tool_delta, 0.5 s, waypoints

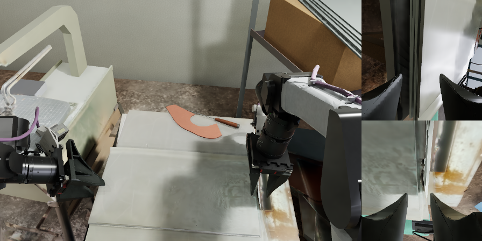R 171 599 402, -10 99 -2, 99 10 -8, 31. L -196 618 421, 76 54 36, 58 -81 -1, 52. Camera 666, 0 70 71, 100 0 0

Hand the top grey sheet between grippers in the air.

R501502521500500500499 L499503500499499500499
